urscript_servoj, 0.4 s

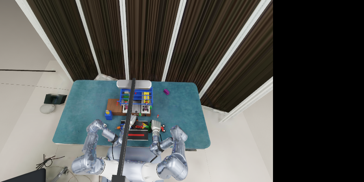R joints 59 -105 3 -99 -13 94 -28, 370 -136 20, 10 63 -77, 99 -15 0, 79, tips -27 81 124, -38 147 135, -34 77 77, -48 82 64, -65 80 58. L joints -76 -107 -13 -92 10 76 39, 390 -12 36, -7 -49 -87, 99 -16 1, 41, tips -5 95 121, 12 127 148, 13 82 72, 32 78 72, 49 80 66. Camera -93 -35 1273, 56 3 -82, 5 -100 0
servoj([1.0239, -1.8293, 0.0510, -1.7265, -0.2347, 1.6330, -0.4867]) # right
rq_move(64) # right
set_thumb([-0.027, 0.081, 0.124]) # right
set_index([-0.038, 0.147, 0.135]) # right
set_middle([-0.034, 0.077, 0.077]) # right
set_ring([-0.048, 0.082, 0.064]) # right
set_little([-0.065, 0.080, 0.058]) # right
servoj([-1.3212, -1.8696, -0.2211, -1.6065, 0.1778, 1.3274, 0.6733]) # left
rq_move(154) # left
set_thumb([-0.005, 0.095, 0.121]) # left
set_index([0.012, 0.127, 0.148]) # left
set_middle([0.013, 0.082, 0.072]) # left
set_ring([0.032, 0.078, 0.072]) # left
set_little([0.049, 0.080, 0.066]) # left

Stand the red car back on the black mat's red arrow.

servoj([1.0715, -1.8833, 0.1034, -1.6840, -0.1936, 1.6395, -0.5218]) # right
rq_move(102) # right
servoj([-1.3241, -1.8711, -0.2237, -1.6031, 0.1754, 1.3254, 0.6741]) # left
rq_move(189) # left
